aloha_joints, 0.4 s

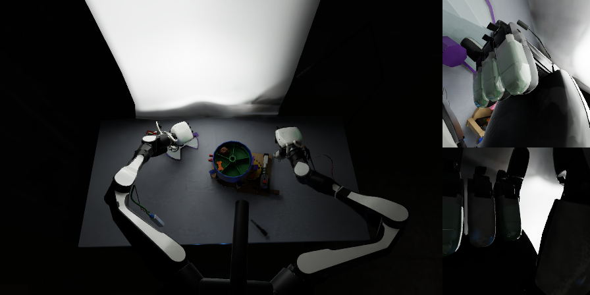R joints -22 -51 48 -102 -37 51, 476 -163 146, 14 66 -74, -98 0 -19, 33, tips 44 99 66, 49 44 74, 19 76 -1, 32 72 -13, 47 73 -29. L joints 42 -70 104 64 -36 23, 539 265 20, 0 1 -100, 65 -76 0, 25, tips 14 -96 66, 19 -47 72, 9 -76 -4, 27 -74 -14, 44 -77 -30. Camera -31 42 1209, 42 2 -91, 5 -100 0
[0.738, -1.223, 1.819, 1.124, -0.627, 0.405, 0.27, 0.014, -0.096, 0.066, 0.019, -0.047, 0.072, 0.009, -0.076, -0.004, 0.027, -0.074, -0.014, 0.044, -0.077, -0.030, -0.388, -0.892, 0.830, -1.776, -0.637, 0.882, 0.35, 0.044, 0.099, 0.066, 0.049, 0.044, 0.074, 0.019, 0.076, -0.001, 0.032, 0.072, -0.013, 0.047, 0.073, -0.029]

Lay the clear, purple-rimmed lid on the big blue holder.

[0.548, -1.089, 1.681, 1.443, -0.639, 0.164, 0.08, 0.014, -0.096, 0.066, 0.019, -0.047, 0.072, 0.009, -0.076, -0.004, 0.027, -0.074, -0.014, 0.044, -0.077, -0.030, -0.388, -0.892, 0.830, -1.776, -0.637, 0.882, 0.32, 0.044, 0.099, 0.066, 0.049, 0.044, 0.074, 0.019, 0.076, -0.001, 0.032, 0.072, -0.013, 0.047, 0.073, -0.029]
